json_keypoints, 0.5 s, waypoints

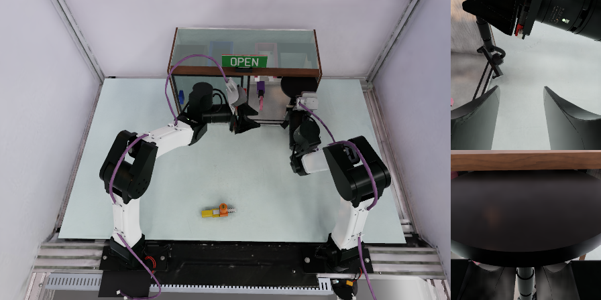R 486 -200 205, 97 -4 26, -4 -100 0, 15. L 398 -67 194, 14 -98 -10, -99 -14 -1, 45. Camera -169 6 955, 51 2 -86, 2 -100 -2
{"right": {"points": [369.8, -195.4, 174.5, 486.3, -182.3, 205.5, 485.1, -217.1, 205.3]}, "left": {"points": [380.9, 51.5, 206.4, 365.3, -71.1, 193.5, 429.8, -62.1, 194.3]}}

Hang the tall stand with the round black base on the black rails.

{"right": {"points": [370.6, -194.3, 170.5, 487.9, -188.6, 197.3, 487.2, -208.5, 197.2]}, "left": {"points": [380.8, 51.1, 206.8, 365.1, -71.7, 193.8, 430.6, -62.3, 194.5]}}
